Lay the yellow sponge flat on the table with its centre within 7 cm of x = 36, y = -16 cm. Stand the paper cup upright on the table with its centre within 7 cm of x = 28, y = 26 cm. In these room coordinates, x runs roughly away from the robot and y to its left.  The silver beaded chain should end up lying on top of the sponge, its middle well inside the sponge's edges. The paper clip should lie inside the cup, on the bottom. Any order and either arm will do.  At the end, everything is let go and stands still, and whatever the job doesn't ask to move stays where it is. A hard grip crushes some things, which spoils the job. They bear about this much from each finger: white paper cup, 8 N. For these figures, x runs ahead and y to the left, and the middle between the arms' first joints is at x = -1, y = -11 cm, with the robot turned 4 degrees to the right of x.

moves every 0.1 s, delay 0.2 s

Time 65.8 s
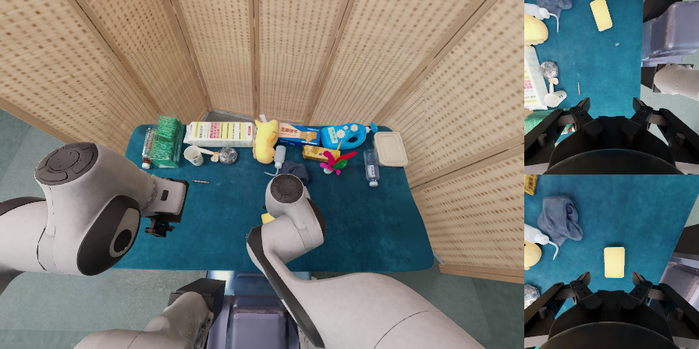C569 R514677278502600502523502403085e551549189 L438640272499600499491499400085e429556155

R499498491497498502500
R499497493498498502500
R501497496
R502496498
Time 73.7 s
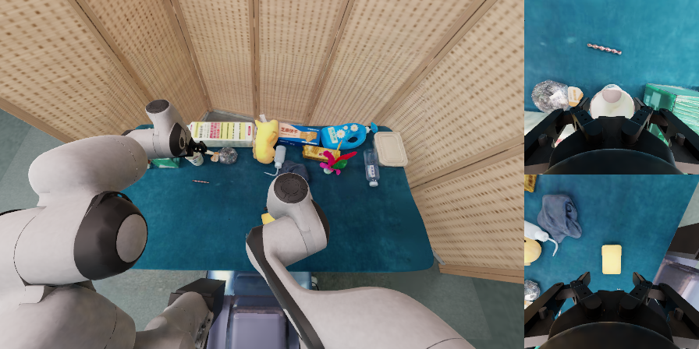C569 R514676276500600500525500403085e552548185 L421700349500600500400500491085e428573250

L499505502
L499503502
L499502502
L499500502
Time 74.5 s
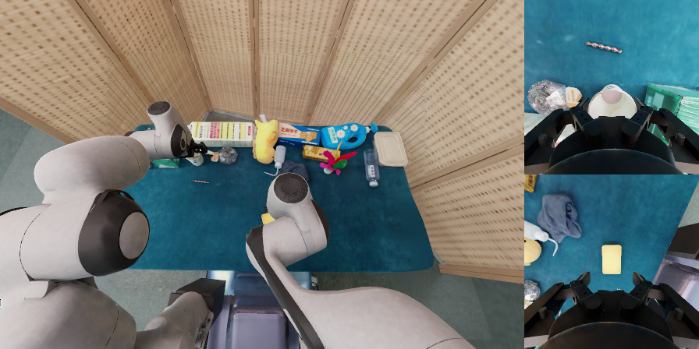C569 R514676276500600500525500403085e552548185 L421702349500600500400500491085e428574251

hold
L500500499500501500484
L500499499500501500484
L500499499500500500486
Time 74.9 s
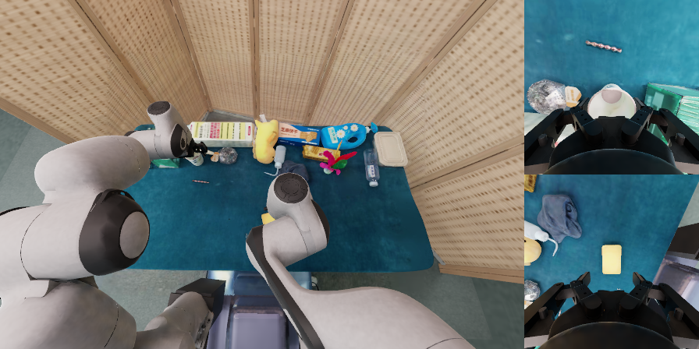C569 R514676276500600500525500403085e552548185 L421702349500600500400500491084e428575251

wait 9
L500490499
L500480499
L500466499
L500454498
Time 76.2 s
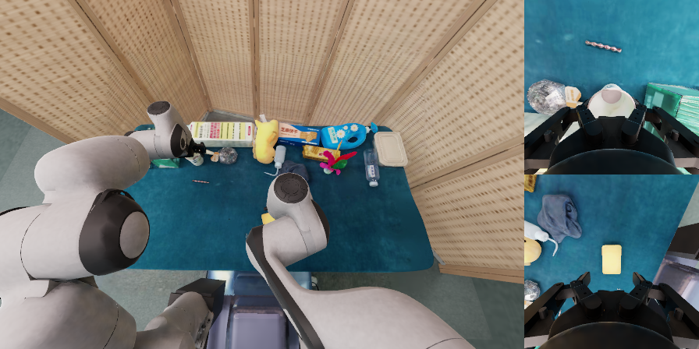C569 R514676276500600500525500403085e552548185 L421702350500600500400500491069e428574251

L501460497
L501472496
L501486495
L501496494
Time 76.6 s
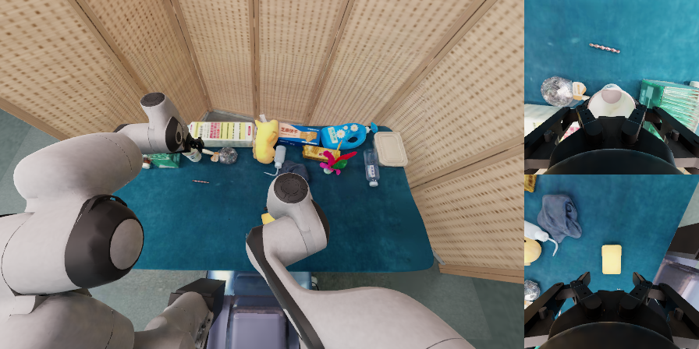C569 R514676276500600500525500403085e552548185 L421692351500600501400500491069e428571248

L501500494
L501500495
L500499496
L500499498
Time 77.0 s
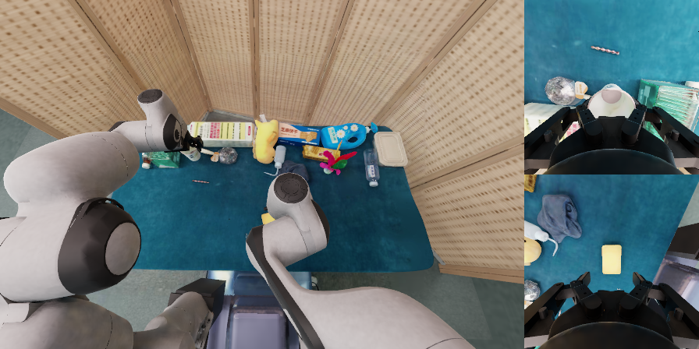C569 R514676276500600500525500403085e552548185 L421690350500600500400500491069e428570246

L500498498
L500498499
L500498499
L500498499
L500498499
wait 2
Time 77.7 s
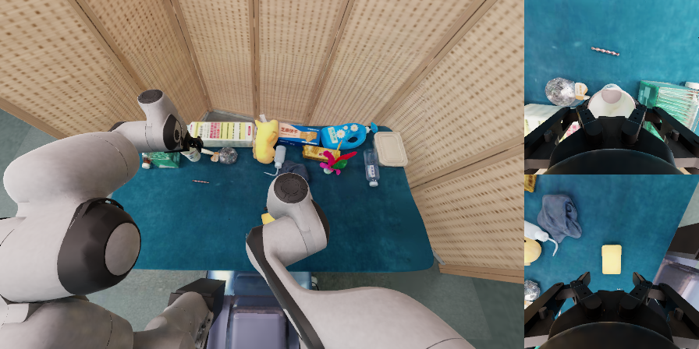C569 R514676276500600500525500403085e552548185 L421690350500600500400500491069e428570246

hold
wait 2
R515499499 L497501486500499500500
R530499498 L494501471500497500500
R544498497 L491501459500496500500
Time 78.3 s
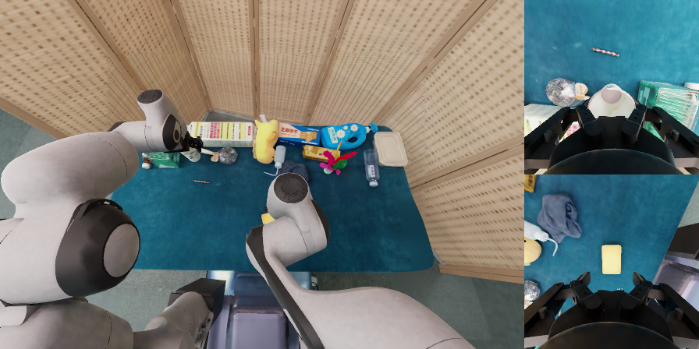C569 R514676276500600500524500403085e552548185 L421690349500600500400500491069e428569245

R552496495 L489500452501495500500
R555493494 L489499450502495500500
R555491493 L489499450502494500500
R554490492502498499500 L490499450503494500500
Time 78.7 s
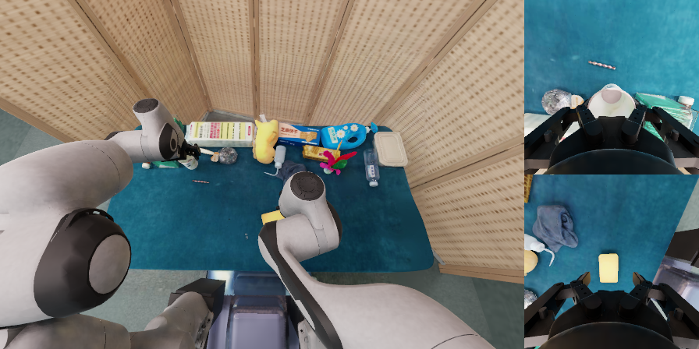C569 R524678276499600498523498403085e554548184 L418691338500600497401500488069e428565240

R553490491502498499500 L490499451503494500500
R552490491 L491499452503495500500
R552491491 L491499453502495500500
R553491492 L490498453503495500500
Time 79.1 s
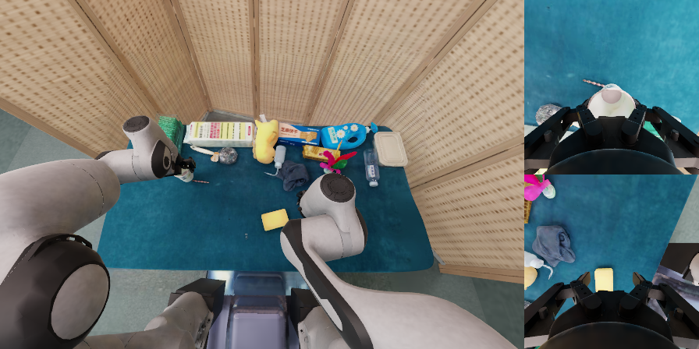C569 R540677275500600498523498403085e557548180 L415692323500600497402500483069e427559231

R552492492 L490498454503495500500
R552492492 L490498454503495501500
R552492491 L490498454503494501500
R551492491 L490497455503495501500
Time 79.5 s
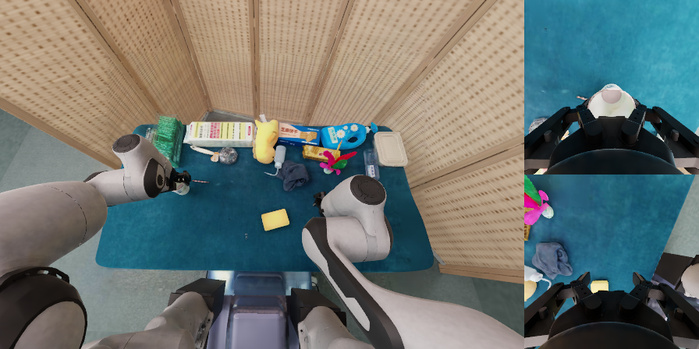C569 R557676273500600498523498403085e559548176 L411693306501600497403500477069e427554221

R551492491 L489497456503495501500
R551492492 L488497456503495501500
R550492492 L487497456503496501500
R545492493 L487499456503496502500
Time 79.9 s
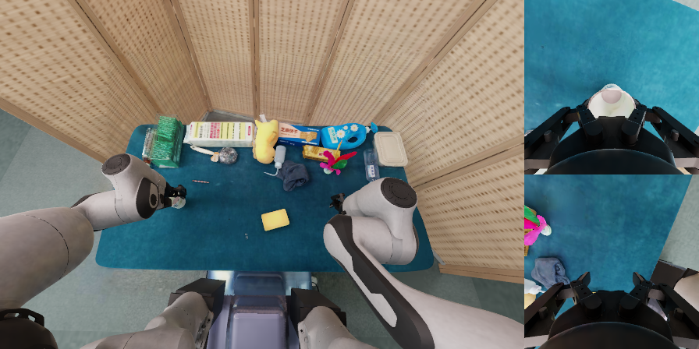C569 R570676272500600498523498403085e561548175 L409694293501600497404500472069e427551213

R540491495 L487500458503496502500
R534490497 L487501462503497503500
R526490499 L487500471503499503500
R517491500 L488503479503500503500
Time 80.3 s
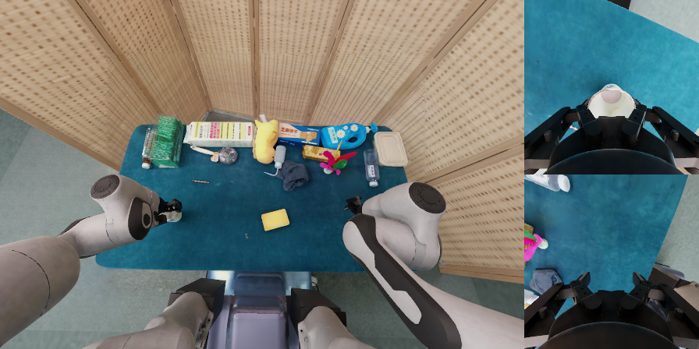C569 R582676270499600498523499403085e562548174 L406695279503600497406502466069e427549204

R510492500 L489504485503501503500
R507493501 L489506489503502503500
R506493500 L490506493502503503500
R506493500 L490506497502504503500
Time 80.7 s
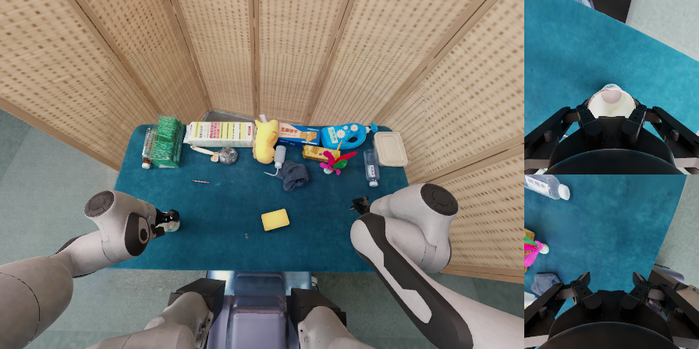C569 R586675269499600499523499403085e563548174 L405697270503600498407502463069e427548199

R506493500 L490506501502504503500
R505494500 L490507504502505503500
R503495500 L490509505502505503500
R501496499 L490511506501505503500
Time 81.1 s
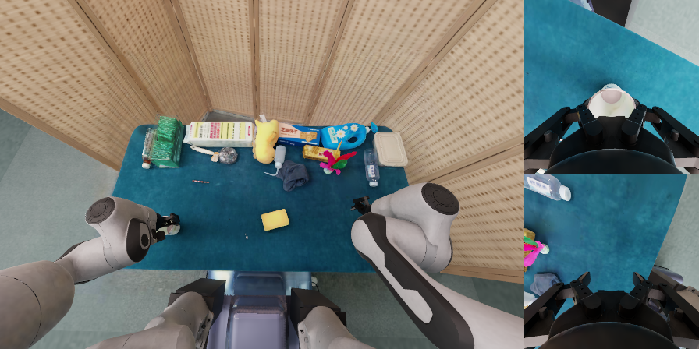C569 R587675269500600499524499403085e562548174 L405699268503600498408502462069e427548199

R499498499 L490513506501504503500
R498499499 L490511506500504503500
R498500500 L490510507500504503500
R498501499 L490507507500504502500
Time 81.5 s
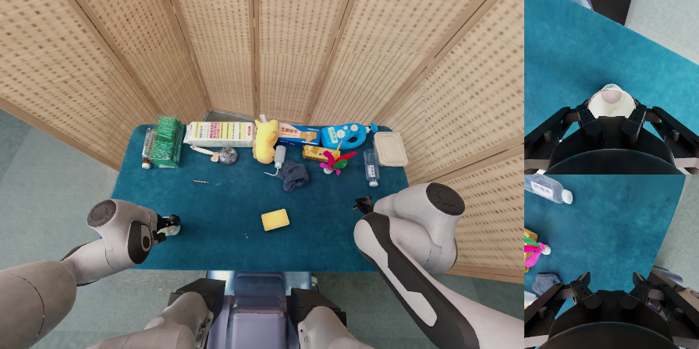C569 R588673270500600500525500403085e562548173 L405700267502600499407502462069e426548200

R499502499 L490506508501504502500
R500502499 L490505509501504502500
R500502499 L490505509501504502500
R500502499 L491505507500504502500
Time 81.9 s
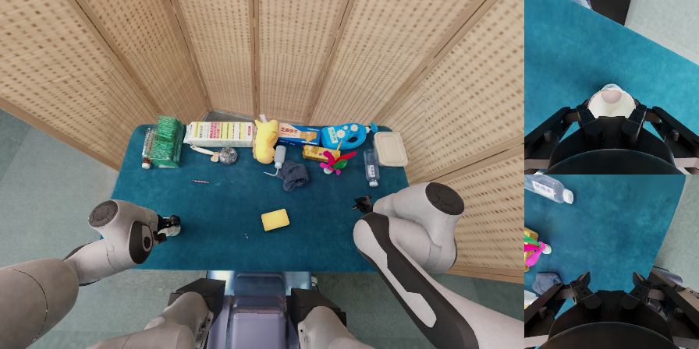C569 R588673270500600500525500403085e562548172 L405701267502600499407502462069e426549202

L492504506499503502500
L494502505
L497501503
hold
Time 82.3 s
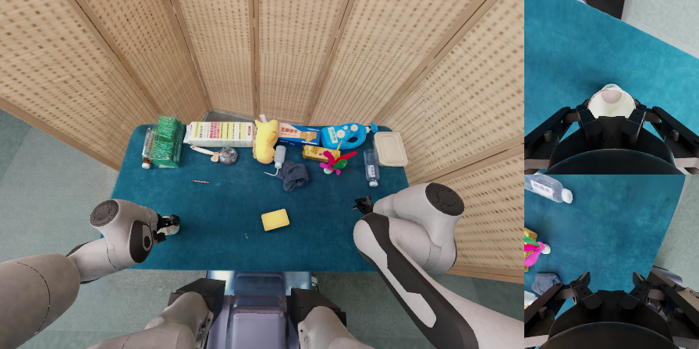C569 R588673269500600499525499403085e562548172 L403702268500600500406500466069e426549204

hold
L502500498
L502499498
L502499498
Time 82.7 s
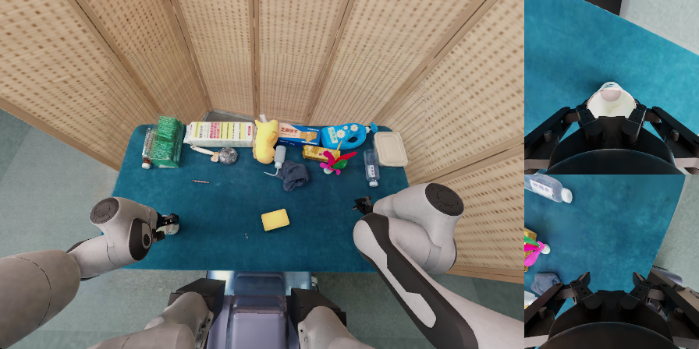C569 R588674269500600499525499403085e562548172 L402702270500600499406500466069e425549205

L502499498
L502500498
L502500498
L502500498
L502499498
L502499498
L502499498
L501499499
hold
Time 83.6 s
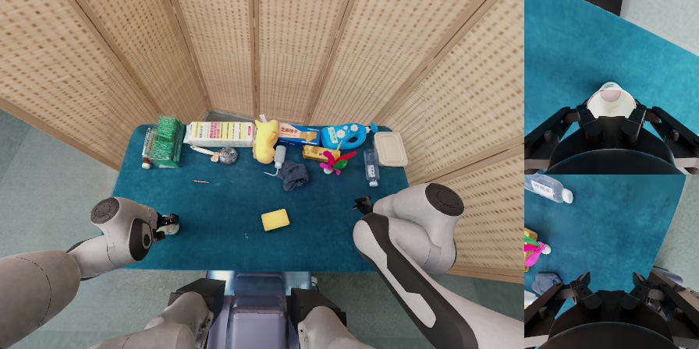C569 R588674269500600500525500403085e562548172 L402702269500600499406499466069e425549205

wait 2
L501499500501500500516
L501499500501500500516
L500499500501500500514
L500498501
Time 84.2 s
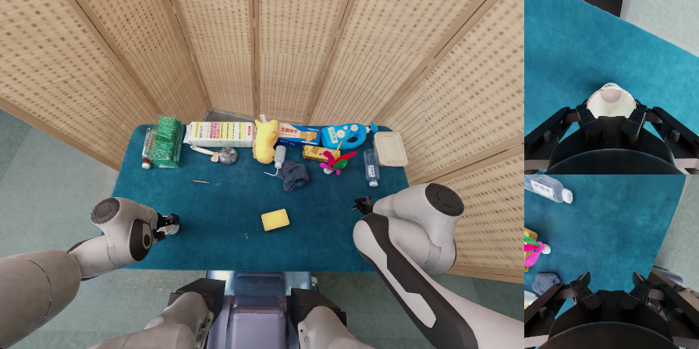C569 R588674269500600500525500403085e562548172 L402703269500600499406499466077e425549205

L500498502
L500498502
L500498502
L500498502
L500498502
hold
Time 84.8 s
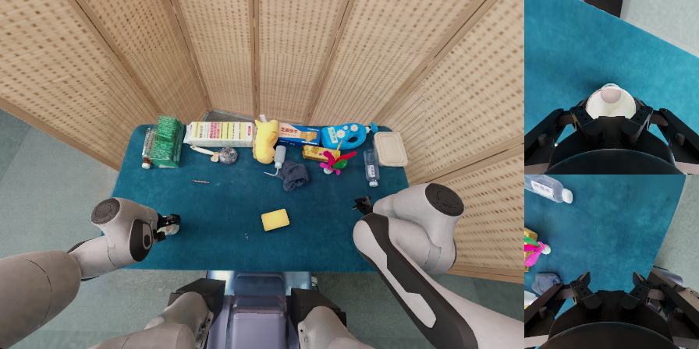C569 R588674269500600500525500403085e562548172 L402703269500600499406499466085e425549205

hold
L501485499
L501470499
L502457500499496499500
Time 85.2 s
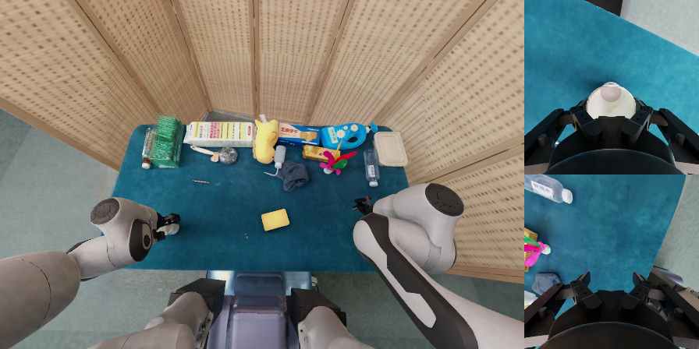C569 R588674269500600500525500403085e562548172 L402702269500600500406500466085e426549204

L502448502500492500500
L506453514500485500500
L510462525500481501500
L515479535498478501460
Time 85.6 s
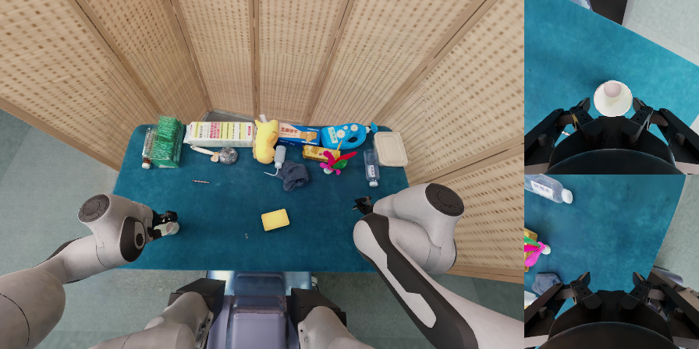C569 R588674269500600500525500403085e562548172 L403692270501600500408501461085e428548194

L518494542497477500460
L520507545496477499460
L522517548496476497463
L523524550496476496478
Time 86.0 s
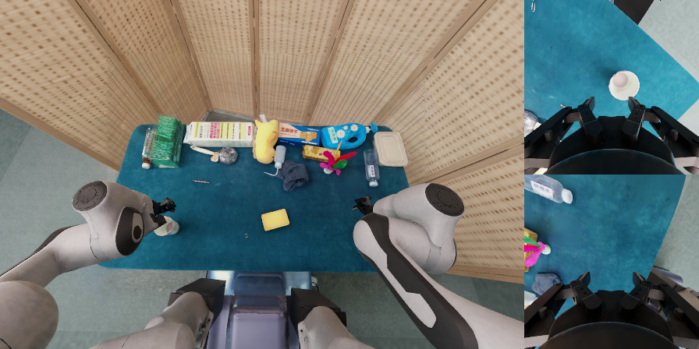C569 R588674269500600500525500403085e562548172 L407682278498600503418500442059e431548188

L524527553496476496490
L524528555497476496500
L524527555497475496500
L525527555497475497500
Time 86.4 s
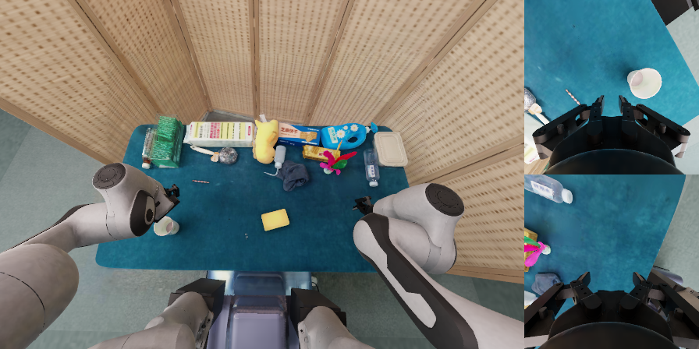C569 R588674269500600500525500403085e562548172 L414685291498600502437500422030e430549201

L525527555498475497500
L525529554498475497500
L524532553498476497500
L521536548498477498500
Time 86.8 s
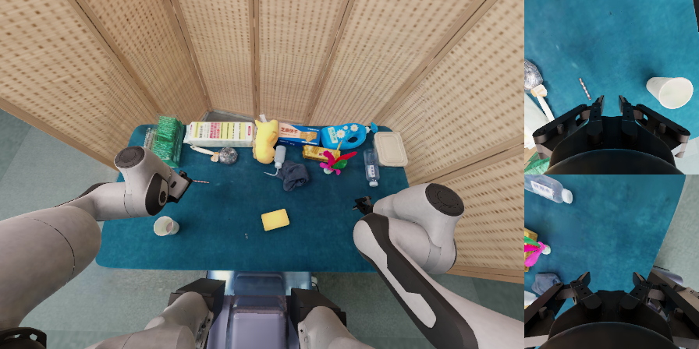C569 R588674269500600500525500403085e562548172 L419688303498600502456501410030e429551213

L518537542498480498500
L514537536498483499500
L509530526498489499500
L505528520498493499500
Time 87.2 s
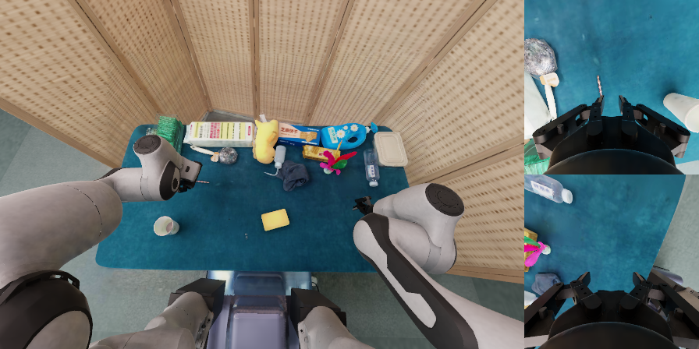C569 R588674269500600500525500403085e562548172 L425694314500600502477502403030e429555225

L502526516498495500500
L502526513498496500500
L502525512498497500500
L503525512
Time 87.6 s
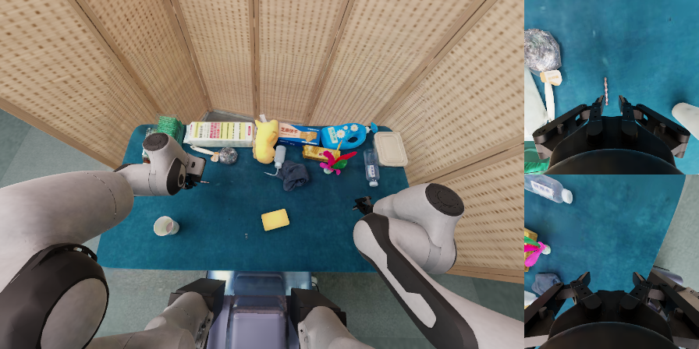C569 R588674269500600500525500403085e562548172 L427699318500600501484501401030e429559232

L503525512
L503524512499498500500
L503523511
L502521510
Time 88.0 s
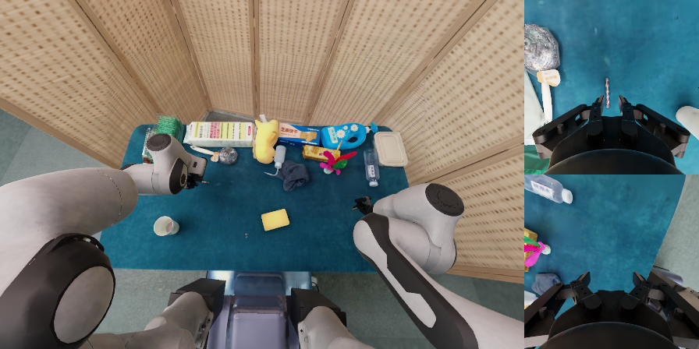C569 R588674269500600500525500403085e562548172 L428702319500600501485501401030e429560234

L501519509
L501517509
L501516508
L501515508
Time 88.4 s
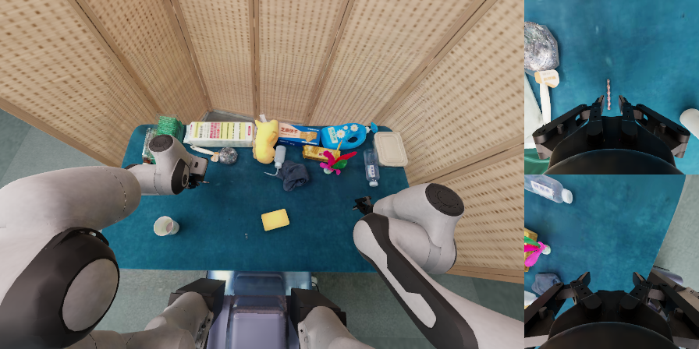C569 R588674269500600500525500403085e562548172 L428704320501600501486501401030e428561236

L501515508
L501515507
L502514507
L502512505
